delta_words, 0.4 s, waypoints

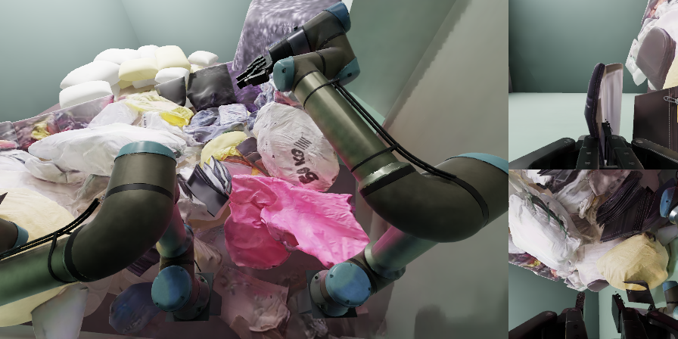R -49 294 603, -87 48 -6, 6 0 -100, 31. L -870 306 189, -99 -1 12, -1 100 -1, 6. Camera 1016, -2 77 63, 100 3 0

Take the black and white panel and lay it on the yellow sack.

R right 0 tipaway 0 close 1 L left 9 down 134 near 2 tipaway 0 close 6
